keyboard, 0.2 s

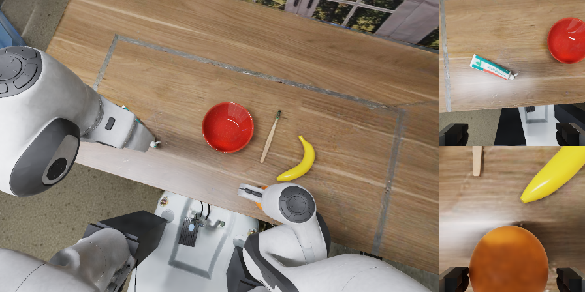R 152 799 -28, 1 100 -1, 94 -1 -33, 75. L -228 552 122, 1 100 -3, 94 -2 -34, 78. Camera 865, 0 99 17, 100 0 0

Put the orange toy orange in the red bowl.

R> r1 x7
